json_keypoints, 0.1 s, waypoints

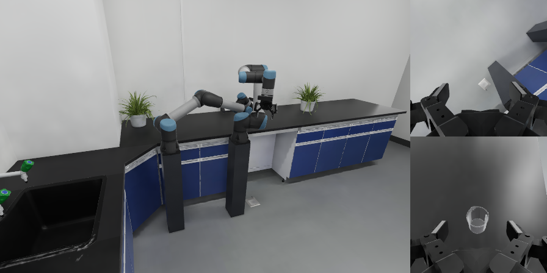R -350 648 117, -15 69 -70, 98 22 1, 85. L 329 299 316, 1 -1 -100, -68 -74 0, 85. Camera 1490 -500 757, -87 29 -39, 31 95 0
{"right": {"points": [-332.3, 564.4, 201.1, -401.0, 636.6, 116.2, -298.9, 659.1, 117.0]}, "left": {"points": [327.7, 300.7, 435.5, 293.3, 260.2, 315.8, 364.2, 337.6, 315.3]}}

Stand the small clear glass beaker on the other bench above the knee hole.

{"done": true}
